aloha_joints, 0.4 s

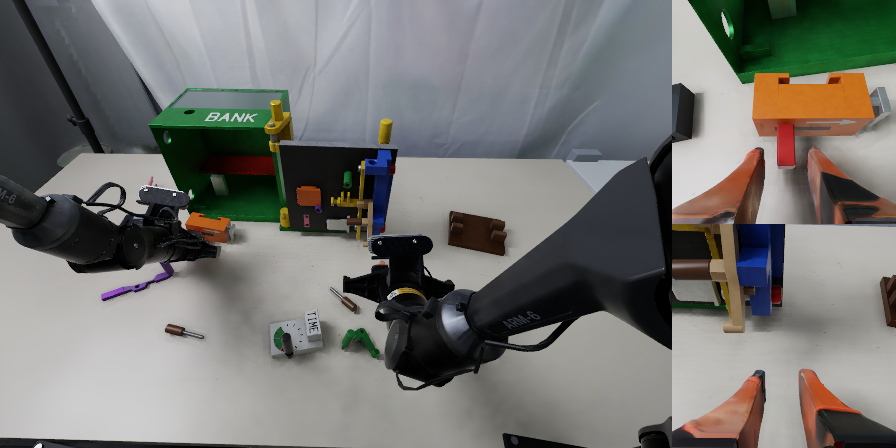R joints 59 112 -33 73 -50 -19, 309 -108 58, 86 -4 -51, -5 -100 0, 24. L joints 0 109 -35 -12 -22 16, 394 276 36, 70 3 -71, -11 -98 -16, 27. Camera -14 -12 481, 72 0 -70, 0 -100 0
[-0.005, 1.908, -0.619, -0.216, -0.382, 0.279, 0.27, 1.022, 1.947, -0.570, 1.279, -0.869, -0.332, 0.24]

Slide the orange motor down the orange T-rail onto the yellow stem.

[-0.006, 1.961, -0.656, -0.215, -0.417, 0.272, 0.26, 1.022, 1.947, -0.570, 1.279, -0.869, -0.332, 0.24]
